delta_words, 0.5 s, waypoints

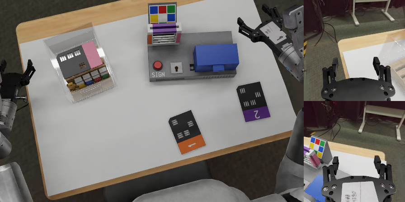R 266 817 436, -48 26 84, 87 -2 50, 70. L -398 960 354, 1 29 96, 100 -3 0, 70. Camera 1058, 0 97 25, 100 0 0

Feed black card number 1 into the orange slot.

L right 60 up 40 near 30 tipnear 5 cw 15 tipleft 1 close 15
